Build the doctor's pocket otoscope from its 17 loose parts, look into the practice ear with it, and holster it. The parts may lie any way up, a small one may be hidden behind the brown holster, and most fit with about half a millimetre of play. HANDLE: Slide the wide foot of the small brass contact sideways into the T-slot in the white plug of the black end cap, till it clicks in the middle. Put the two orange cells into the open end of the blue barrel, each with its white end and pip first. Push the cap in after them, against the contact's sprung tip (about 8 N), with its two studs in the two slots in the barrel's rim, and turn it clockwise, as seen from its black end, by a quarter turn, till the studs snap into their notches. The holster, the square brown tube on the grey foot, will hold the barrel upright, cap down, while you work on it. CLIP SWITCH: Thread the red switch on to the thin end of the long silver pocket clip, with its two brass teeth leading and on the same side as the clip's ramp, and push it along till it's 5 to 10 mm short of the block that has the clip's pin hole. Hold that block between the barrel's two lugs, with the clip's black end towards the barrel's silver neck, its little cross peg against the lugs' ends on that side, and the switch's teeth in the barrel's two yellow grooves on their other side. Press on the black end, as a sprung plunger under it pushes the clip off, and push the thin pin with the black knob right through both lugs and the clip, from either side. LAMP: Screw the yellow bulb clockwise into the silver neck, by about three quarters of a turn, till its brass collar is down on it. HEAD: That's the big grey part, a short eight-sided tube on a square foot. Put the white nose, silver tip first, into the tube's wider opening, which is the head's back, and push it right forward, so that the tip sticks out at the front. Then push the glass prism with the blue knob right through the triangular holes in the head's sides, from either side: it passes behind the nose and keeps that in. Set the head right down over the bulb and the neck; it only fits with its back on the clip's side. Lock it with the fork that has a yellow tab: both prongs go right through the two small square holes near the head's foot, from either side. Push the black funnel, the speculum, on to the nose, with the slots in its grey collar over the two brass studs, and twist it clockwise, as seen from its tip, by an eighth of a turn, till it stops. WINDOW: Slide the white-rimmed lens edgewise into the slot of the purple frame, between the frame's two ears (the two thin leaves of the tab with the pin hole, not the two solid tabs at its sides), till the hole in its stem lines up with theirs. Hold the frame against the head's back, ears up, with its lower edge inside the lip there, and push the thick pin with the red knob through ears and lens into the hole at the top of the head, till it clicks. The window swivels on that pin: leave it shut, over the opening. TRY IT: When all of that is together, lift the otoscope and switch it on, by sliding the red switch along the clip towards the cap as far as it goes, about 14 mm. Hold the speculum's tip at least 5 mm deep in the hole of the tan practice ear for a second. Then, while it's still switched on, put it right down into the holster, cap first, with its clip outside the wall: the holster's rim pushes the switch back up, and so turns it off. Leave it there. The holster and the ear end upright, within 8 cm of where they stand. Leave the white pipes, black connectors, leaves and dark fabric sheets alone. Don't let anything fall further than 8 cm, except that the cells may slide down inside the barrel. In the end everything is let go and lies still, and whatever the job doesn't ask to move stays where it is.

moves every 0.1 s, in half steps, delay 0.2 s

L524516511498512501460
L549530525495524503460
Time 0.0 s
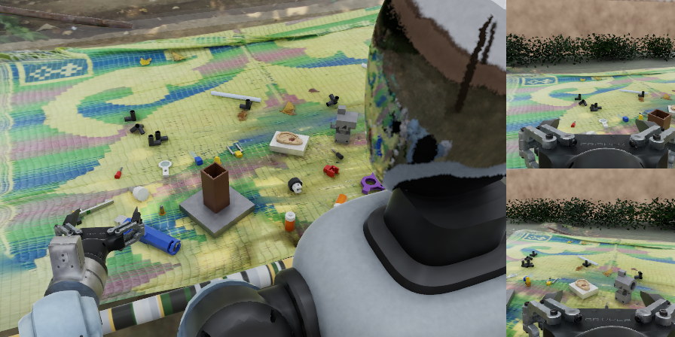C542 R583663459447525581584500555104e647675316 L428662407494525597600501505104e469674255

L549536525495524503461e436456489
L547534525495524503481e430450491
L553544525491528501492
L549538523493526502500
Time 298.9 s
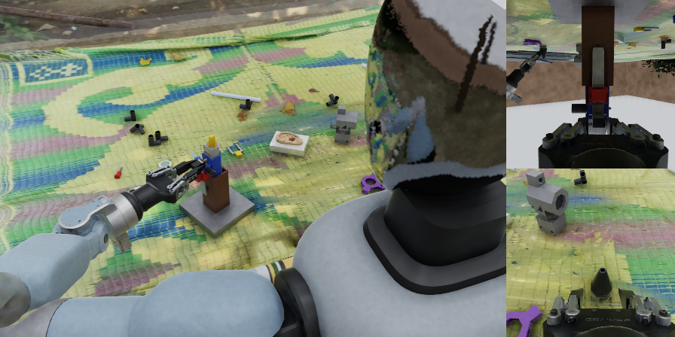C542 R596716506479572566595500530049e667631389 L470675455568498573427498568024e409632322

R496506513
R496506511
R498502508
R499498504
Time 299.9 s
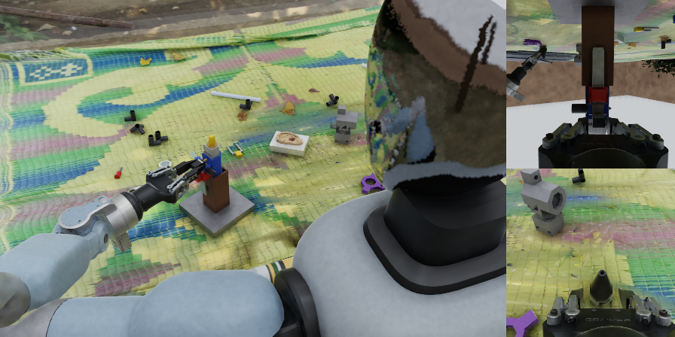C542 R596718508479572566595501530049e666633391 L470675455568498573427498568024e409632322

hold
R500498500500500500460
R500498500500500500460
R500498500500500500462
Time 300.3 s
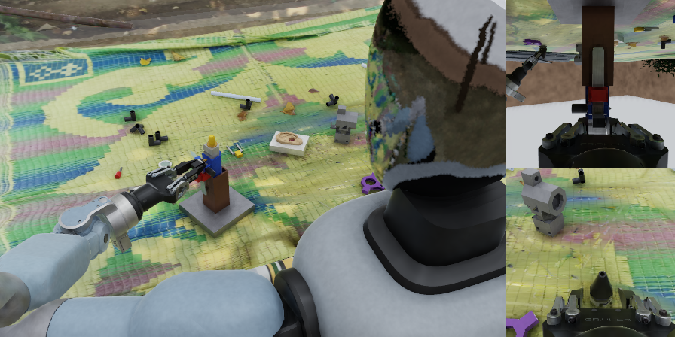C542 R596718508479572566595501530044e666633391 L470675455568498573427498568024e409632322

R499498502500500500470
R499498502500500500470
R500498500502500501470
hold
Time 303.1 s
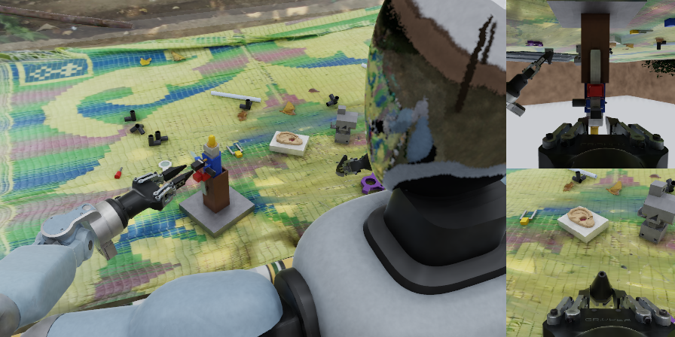C542 R551710487463570561589506546031e659641397 L464674449568498573427499568024e409634314

R434498469501492498490 L490494493
R432496471501490498490e468514528 L487494494e503508484
R432496471502490501490e468510528 L487494494501500502500e503510484
R437496474502492499490 L485494493
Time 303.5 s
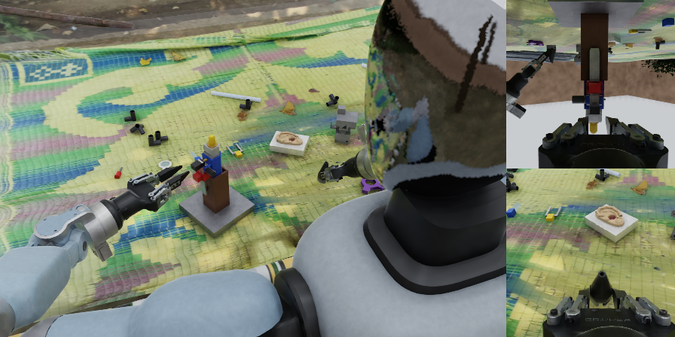C542 R538710480460570559586506551031e653646401 L462673448568498573427498568024e408634313

R434498471503492497490 L485492493
R432494471503492497490 L485492493500498500500
R434498469503492497490 L481490492
R435498472503492497490 L483490493499498502500
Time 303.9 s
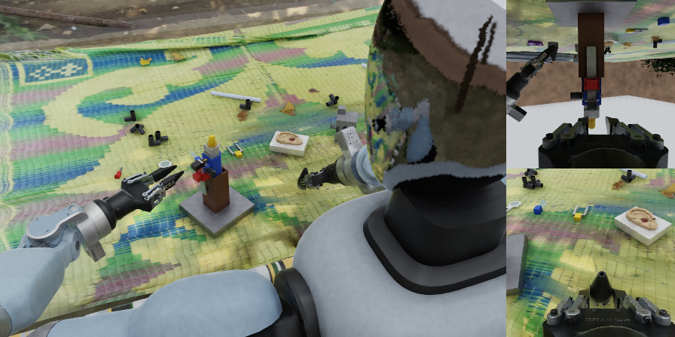C542 R525710474458570558583504556031e646650406 L459672446568499573427497568024e409634310

R443498474503494497490e459500531 L485492495
R460496486e470486529 L490490497
R473506492501496498490 L492490498
R479516494 L490492497e502508488
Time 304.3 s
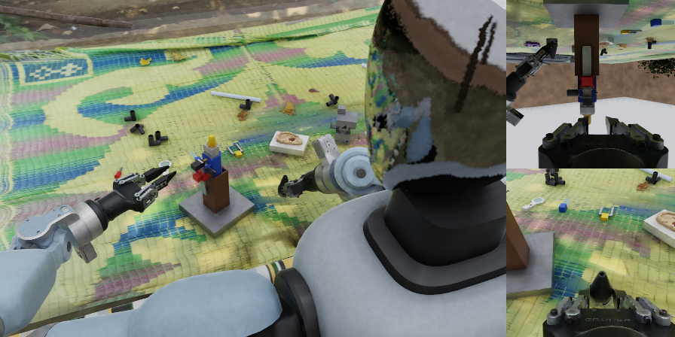C542 R513710468456570557580501560031e637653411 L455671445567500574426497567024e408633308

R481518494501498498490 L490492499501498502500e504508489
R485516495 L492496498
R489514496501500498490e486488517 L497496497
R490512497501500498490e488482517 L499496498
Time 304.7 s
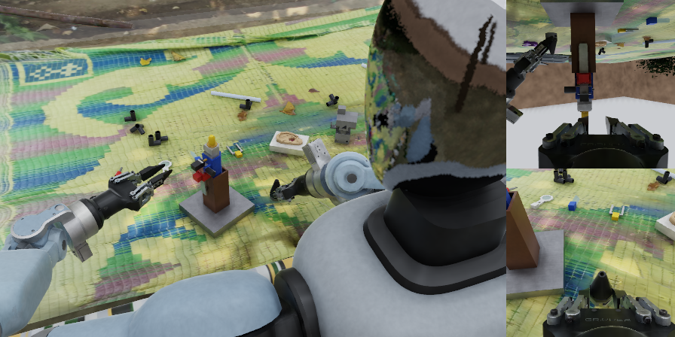C542 R508712466456570556579500561031e634653414 L453670445566500575425496566024e409633307

R489506501503498497490 L497496497
R490508499 L496496499
R490508499 L494498498
R494504500 L496498499
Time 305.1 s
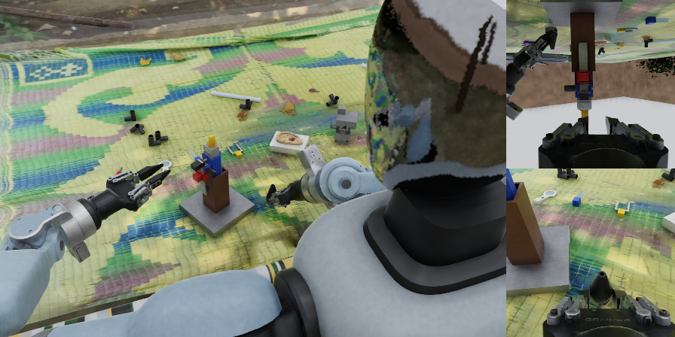C542 R506715465456570556578499562031e631652416 L453669444566500575425496566024e409633306

Re498488508
Re500488508
R502498507
R502498507
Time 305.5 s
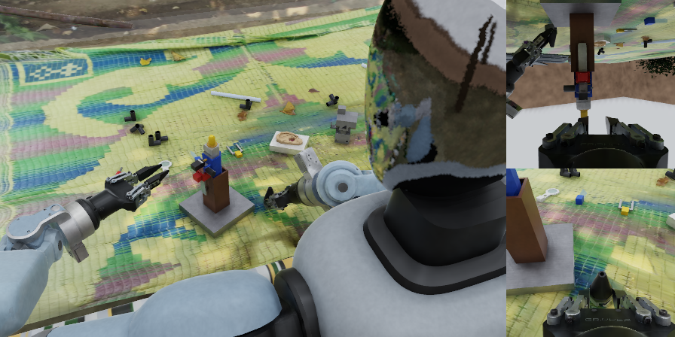C542 R505716464456570556578499562031e630652416 L452669444566500575425496566024e409633306

R503498505
R501498504
hold
hold
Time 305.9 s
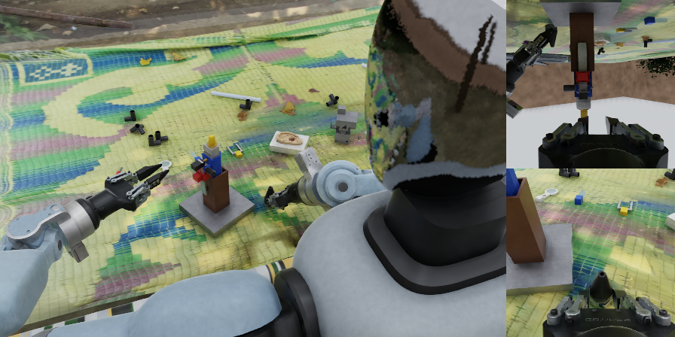C542 R505716465456570557578498562031e630651417 L452669444566500575425496566024e409633306

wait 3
R500504500
R498510499
R500516500
R501518498
R503518497
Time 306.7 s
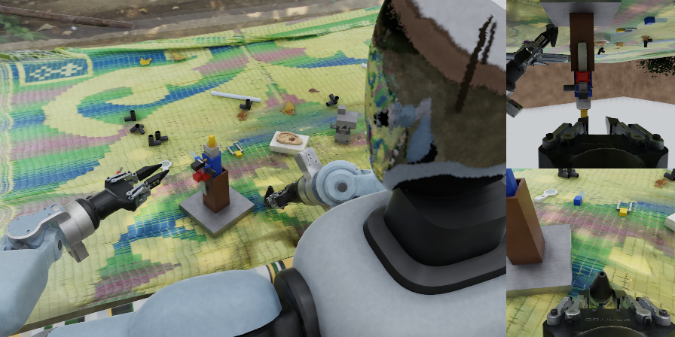C542 R505717465456570557578498562031e630651417 L452669444566500575425496566024e409633306

R501518498
R501520496e497496503
R500500500500500500490
R500500500
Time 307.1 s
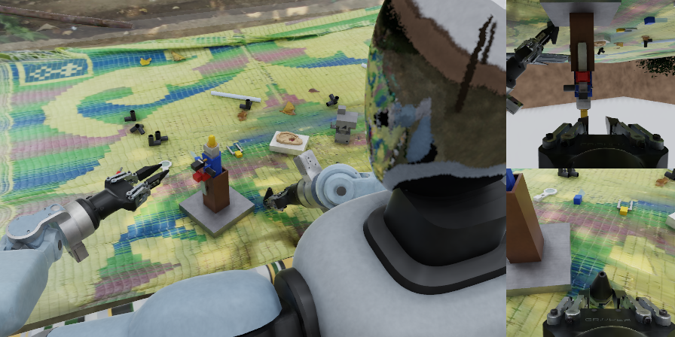C542 R504718466456569558578499562031e629652417 L452669444566500575425496566024e409633306

hold
hold
hold
R501502498500500500516
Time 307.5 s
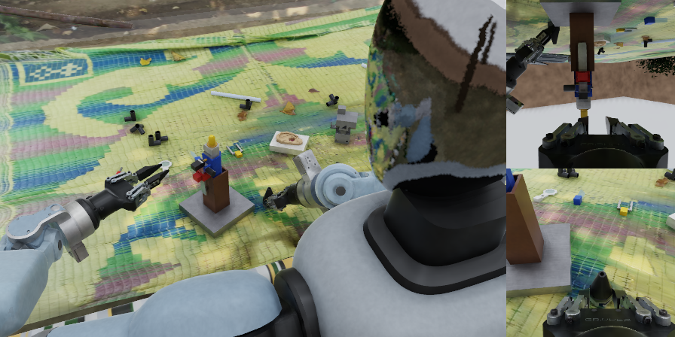C542 R504718466456569558578499562031e629651418 L452669444566500575425496566024e409633306

R501502498500500500516
R500502500500500500514
R500500500502500501505
hold
hold
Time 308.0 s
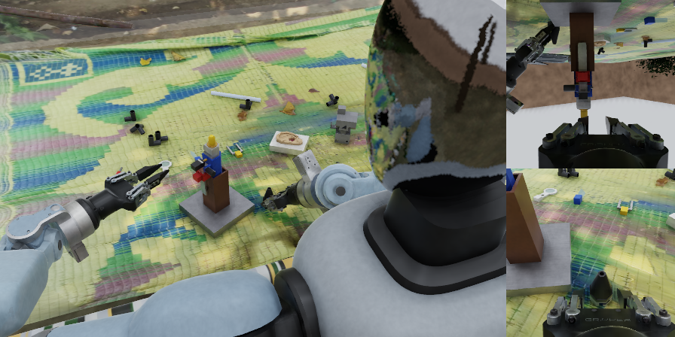C542 R504718466456569558578498562045e629651418 L452669444566500575425496566024e409633306

hold
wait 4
R509480497500502500527 L496506505500506515540
R519462493500504500527 L493512508499512531540
R519446493501502502518 L489508515498514535531
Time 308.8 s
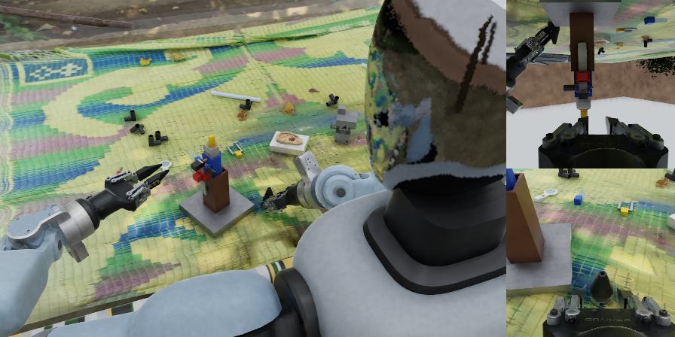C542 R505718466456569558579498562049e629651417 L452670444567502574426495567029e408633307

R517444493501502502505 L489508515498514533512
R527460508504508501500 L489508515500514534500
R533474521508512502500 L487510515500514534500
R541484529508514502500 L489510515498514533500
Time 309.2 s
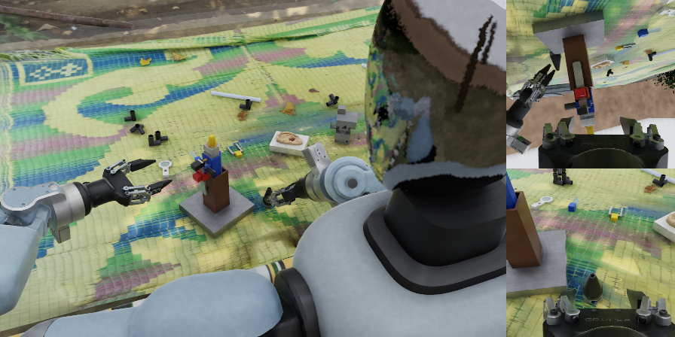C542 R509711464457569559580498560071e633648417 L451673445572518567435481574065e408632311

R542488527506514502500 L491514514498514533500
R540490533506514502500 L491512514498514533500
R539496535508516502500 L490512514498514535500
R541500538508516500500e511514485 L490510514500514535500
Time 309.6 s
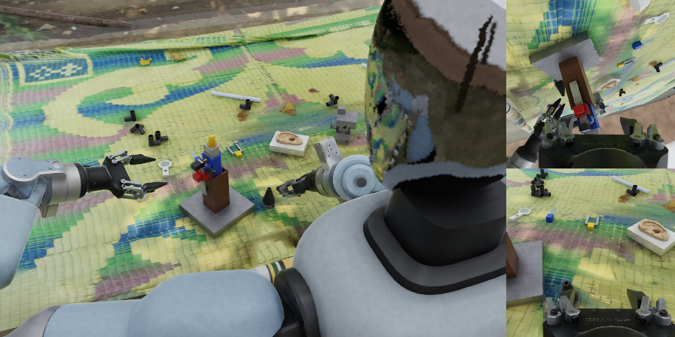C542 R518706471463564567586497551072e638647414 L449677447572539558453466581065e408630318

R541502538506516500500e509516484 L491510514498514533500e504498535
R541500542508518502500 L492514512498516533500e503496537
R541500542508518502500 L493510517500516534500
R542504540508516500500 L491510514498514533500
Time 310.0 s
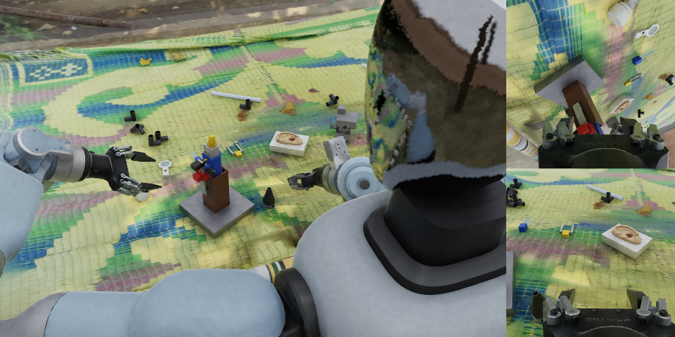C542 R525706478470560574591495540072e640649412 L446682449565558550472457586065e408628324

R540500541508516500500 L494512513498514533500
R540502540508518502500 L492512512498516535500
R538500541508518502500 L496512511498516535500e504460535
R536504540508516500500 L498510512498516533500e505452533
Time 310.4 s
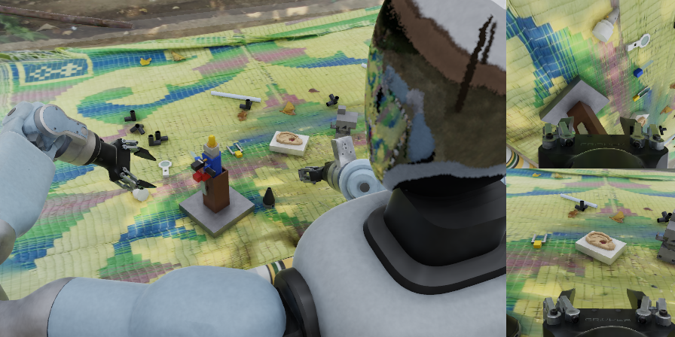C542 R533706486479555581596494529072e640650411 L443685452553573543493454588065e409625331

R533502542510516501500e494522492 L493514508498516535500
R534504540508516502500e493524489 L493514510498516535500
R533504535508516502500 L496514511498516535500
R536500540510518501500 L493514510498518535500
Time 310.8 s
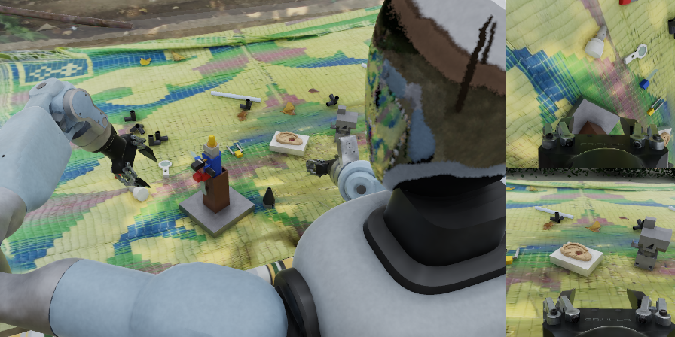C542 R540706494488549586598494517072e639653410 L441688454538585537513456589065e410616338

R533504537508516502500 L488514507497518537500
R530504539508516502500 L486516506497516537500e538388545
R530502539510516501500 L486514504497516537500
R526504537510516501500 L482516503496514539500
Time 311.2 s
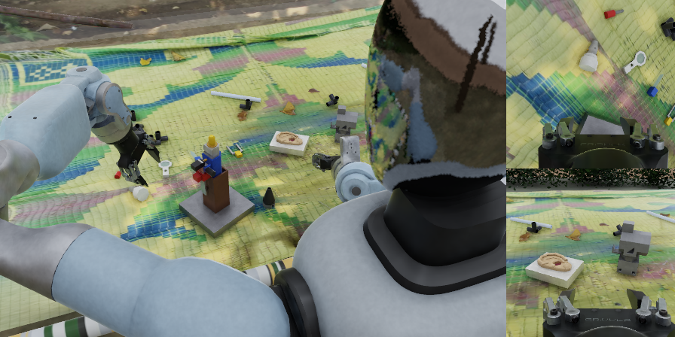C542 R547706502497543590600495505072e637656410 L439692457520592533534462586065e415599347

R531504537508516500500e479526494 L484516505497514537500e569408555
R526504539510516503500e475530494 L486516504495516536500
R526510539510518503500 L480516502496516539500
R525512541510516501500 L486518506497516537500e593436560
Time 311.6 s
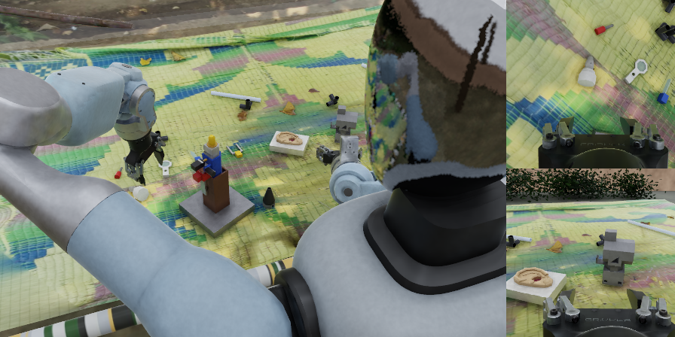C542 R552706510507536593600496494072e633660410 L436694459499595530551474582065e427580358

R524508543510516501500 L486516504495516536500
R520516544506512502500 L479520506497514537500
R513522546504508501500e470524497 L481526507498514535500e601478560
R511512533e481520494 L488520498495510522500e579484543
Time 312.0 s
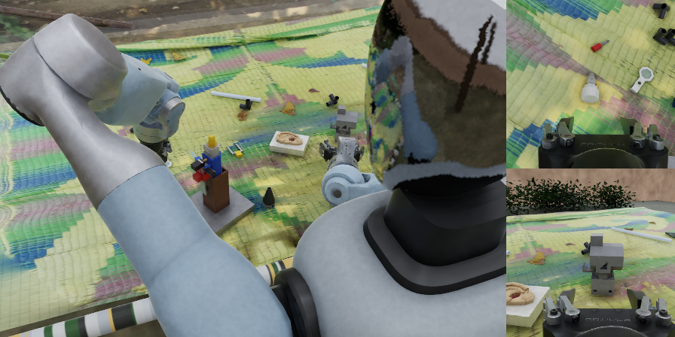C542 R556708517516530594599499483072e627664410 L432697462478593530565490576065e444570369

R509516517 L484522499496504511500
R505512516502502501500 L480526504500502508500
R504508516 L488532505500502506500e535514530
R502506513 L491528503498502506500e540510527
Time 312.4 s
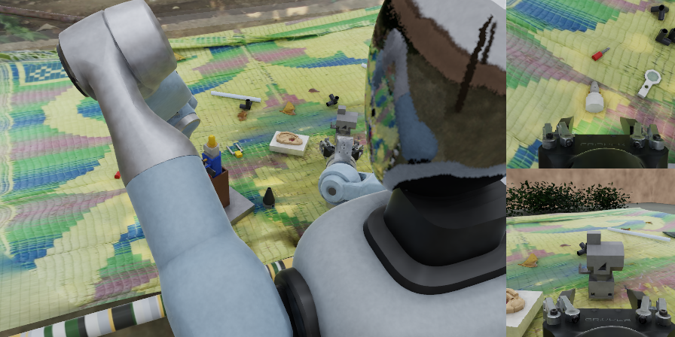C542 R558711523519529594598499481072e623666410 L430701463468589531570500572065e457568377

R503504511 L487520502498502508500
R501502511 L489518501
R501500511502502501500 L493516502
R499500510 L493516504501502504500e521508515
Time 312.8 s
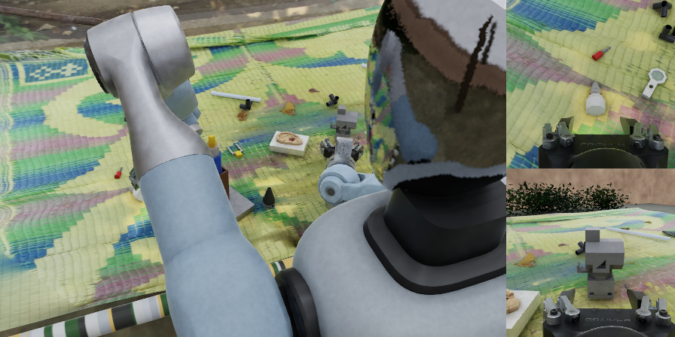C542 R558713525519528594598499480072e622667410 L428706464465588531570503571065e462570382

R501500511 L493516502e526508516
R501500511 L494514500
R500498506e493508496 L492508500
R497496503e493508496 L496504499
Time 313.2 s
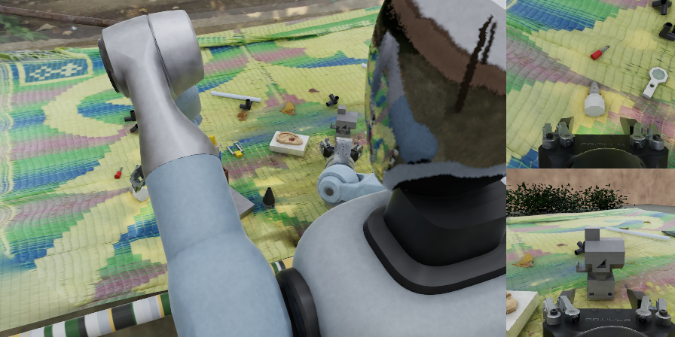C542 R559714526520528594598499479072e621668410 L428709465464588531571504570065e465572384

L499502498
L499502498
L499502498
L499502498
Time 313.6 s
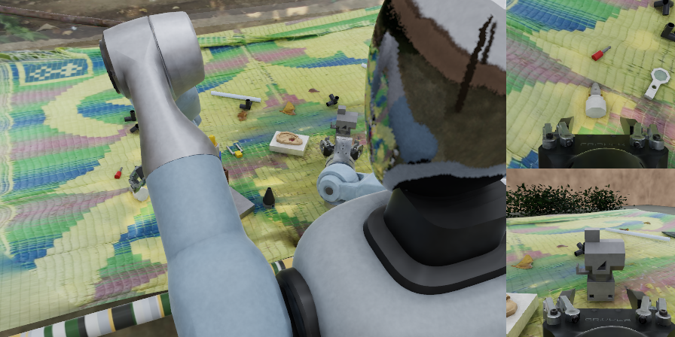C542 R559713527520527594598500479072e620668409 L427709465463588531571504570065e465573384

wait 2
R503504511500500500486 L495512503500500500486
R506508523500500500486 L489522507500500500486
R511508531502500501490 L486528510500500500490
R511504533 L486526512
R510506528 L486524510
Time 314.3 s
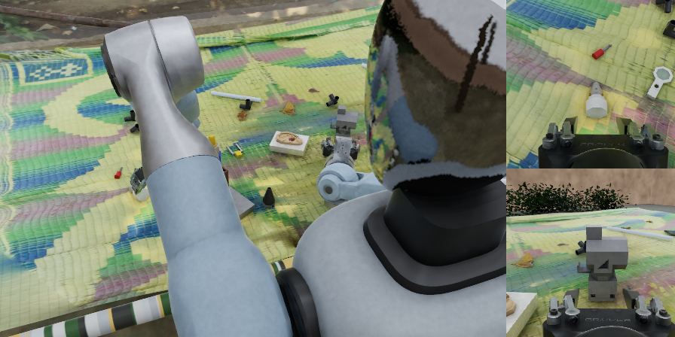C542 R559715529519528594598499480061e619669410 L426711465464588531571504570054e465574385

R507504525 L489520509
R506502521 L489516507e509516511
R507498512 L493510504e512508508
R505498512 L493508504500500500500
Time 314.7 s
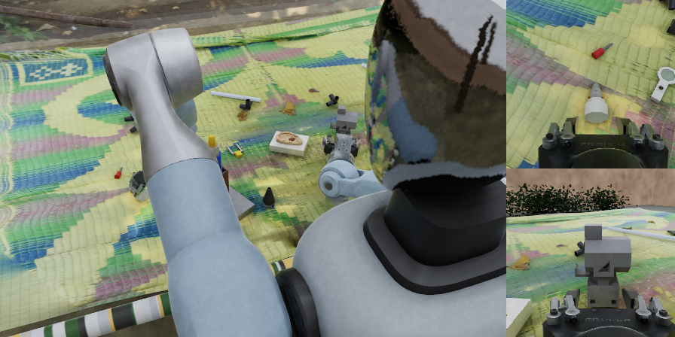C542 R560716535519527594598500480059e617668411 L424716467464588531571504570052e464579387

R502500513 L494510505
R504500516 L494512506
R505500516 L492514506
R505500512 L493508504
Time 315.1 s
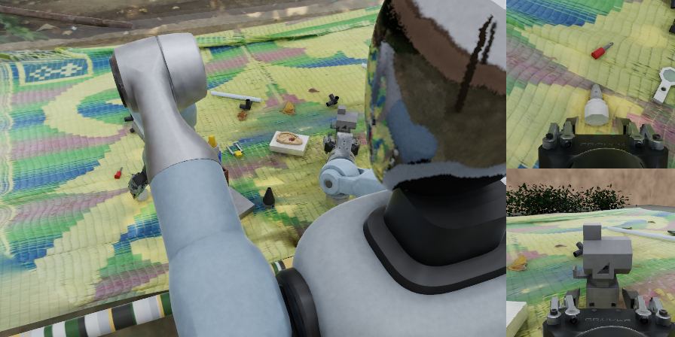C542 R560717537519527594598500480059e616668411 L423718468464588531571504570052e465581388

R504498507 L496504501
R499496504
R499496502
R499496502
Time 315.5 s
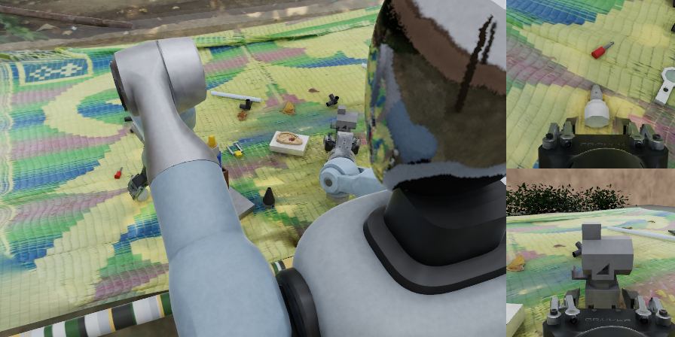C542 R561718538519527594598500480059e615668412 L422720469464588531571504570052e465583389

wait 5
R502500501500500500460 L500500500500498500460
R502500501500500500460 L500500500500498500460
R500500500500500500460 L502500501501500498460
R500500500500500500460 L502500501501500498467
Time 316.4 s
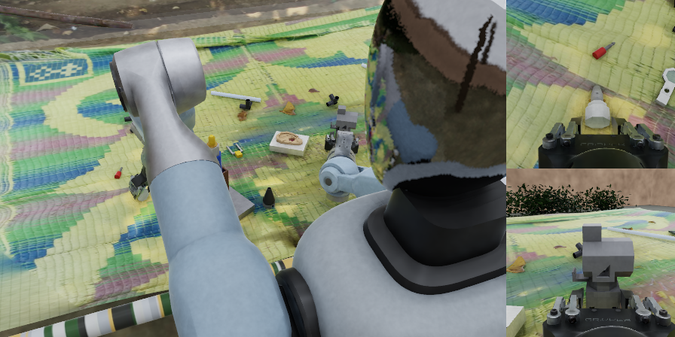C542 R561717539519527594598500480048e615668412 L422720469464588531571504571041e464583389

R500500500500500500460 L502500501500500500467
R500500500500500500460 L502500499500500500467
hold
hold
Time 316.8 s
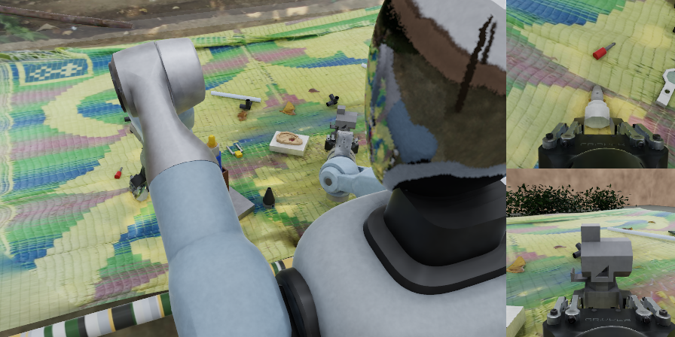C542 R561717539519527594598500480043e616668412 L422720469464588531570504571034e464582388

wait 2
R497474491499498504490 L509454499501498496490
R494446479498494508490 L515408498502496492490
R488442478499494510490 L517392507505494491490
R485458474498494512490 L522414505505494489490
R484470472498492512490 L525428499504494487490
R495478484500496506490 L515452500503496490490
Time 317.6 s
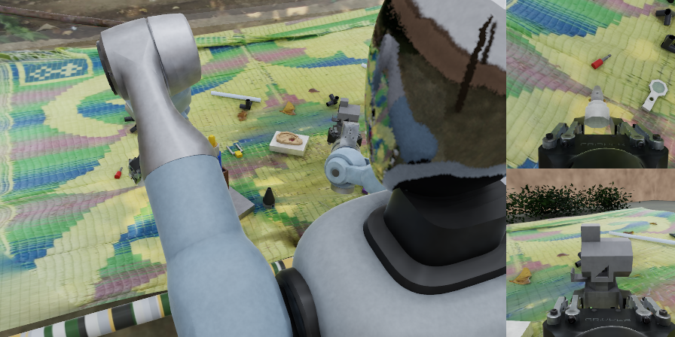C542 R560709535515529594598505482043e622665411 L425705469468589532568499573034e464572383

R489484480498494508490 L516450503505494491490
R488484471496492511490 L528444496505492485490
R489478467498492514490e532504476 L533428502507492483490e472462456
R488484478497494510490e518508482 L518452501504494489490e472480468
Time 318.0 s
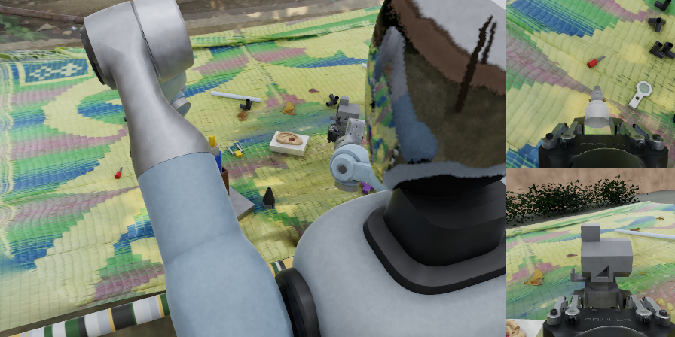C542 R559705531510532594598511486043e627664409 L430695468475591532564491576034e462565378

R488488478497494510490 L525456501504492487490
R489484474498494512490 L534444500505490483490
R487482467498492514490 L537428503508490481490
R488488478498494508490 L525454501504494489490e472488468
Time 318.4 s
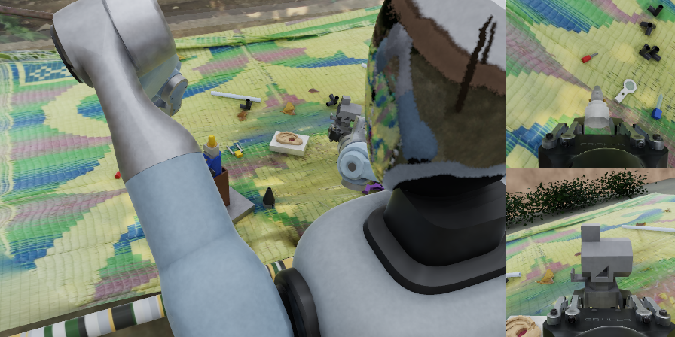C542 R557702527504534594598518489043e632665406 L435687467481592533559484579034e458560372

R490484478498494508490 L525456499504492487490e468494469
R489482469496494513490 L538448499506488479490
R488478465498492514490 L542434500506488479490
R484480464498490514490 L544436501506488479490
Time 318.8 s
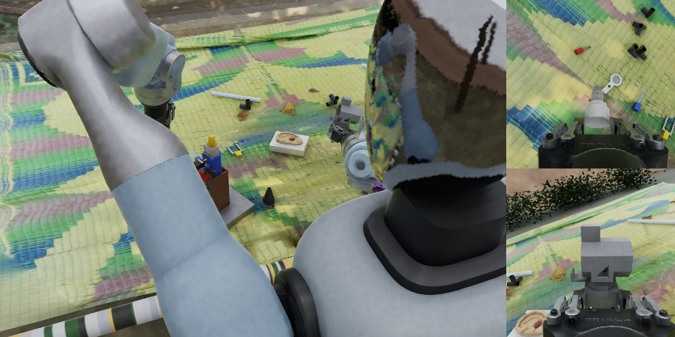C542 R555699521497537593596526493043e637663404 L443675467491593535550473583034e453556364

R486480464497490516490 L544438499505486478490e473492465
R487478467498492514490 L538444499504488480490e473496466
R486478464498492514490 L546444501507488477490
R483478461497490516490 L549442498505486476490
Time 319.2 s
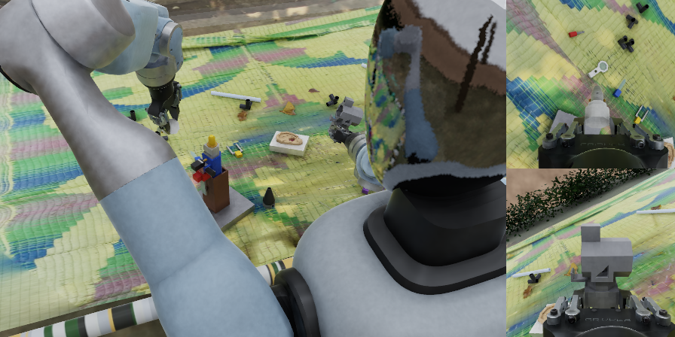C542 R553695514487538592593536498043e643661400 L452663466502593538537464586034e449553357

R487480467496492513490 L540450498504488480490
R488478465496492513490e522500475 L542452500504486480490
R485476462497492518490e525498472 L549452496503484476490
R489482467498492514490 L540458498504488480490
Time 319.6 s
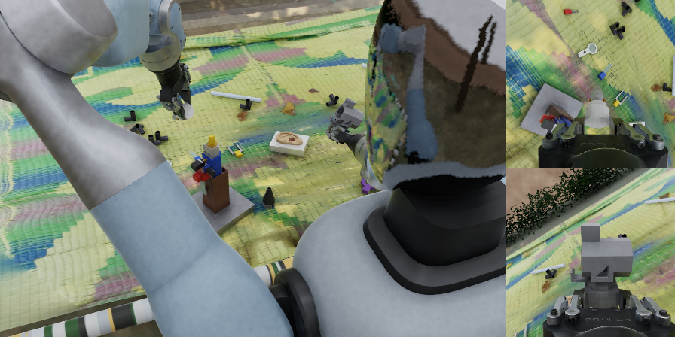C542 R550691507478539589589545502043e649659396 L462653466513590541522457587034e446552351

R487480467498492514490 L541462496502488480490
R485476460497490516490 L554460496502484473490
R487480467498492512490 L543464496502490480490
R489480467496492513490 L543468496501490482490
